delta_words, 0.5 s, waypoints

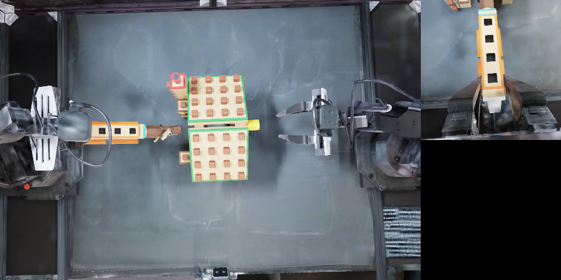R 170 747 85, -86 51 -2, 4 2 -100, 43. L -272 644 61, 36 93 2, 3 1 -100, 31. Camera 856, -1 100 7, 100 1 0

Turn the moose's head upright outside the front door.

R left 1 down 3 away 1 tipnear 1 open 1 L right 6 down 3 away 1 tipnear 1 close 31
